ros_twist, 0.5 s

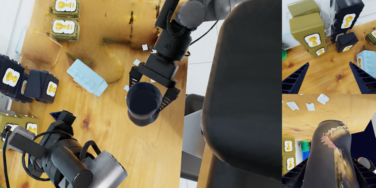R 210 -48 137, 20 85 -49, -94 30 14, 91. L 450 100 225, 71 -21 -67, -27 -96 1, 99. Camera 197 41 873, 4 -15 -99, -97 -24 0

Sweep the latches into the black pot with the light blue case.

right_twist: {linear: {x: -0.074, y: -0.073, z: -0.006}, angular: {x: 0.04, y: 0.06, z: -0.03}}
right_gripper: {position: 0.051}
left_twist: {linear: {x: -0.004, y: -0.052, z: -0.003}, angular: {x: -0.01, y: 0.01, z: -0.03}}
left_gripper: {position: 0.098}
